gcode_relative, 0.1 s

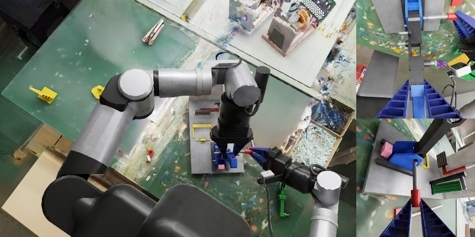R 414 -110 77, 2 86 -51, 58 40 71, 17. L 322 -36 234, -41 -28 -87, 55 -83 1, 26. Camera 118 25 1130, 24 15 -96, 53 -85 0

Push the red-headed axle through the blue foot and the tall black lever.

T1 G91 G1 X0.0 Y0.0 Z0.0 A0.0 B0.0 C0.0 S0.0
T2 G91 G1 X0.0 Y0.0 Z-1.1 A0.0 B0.0 C0.0 S0.0
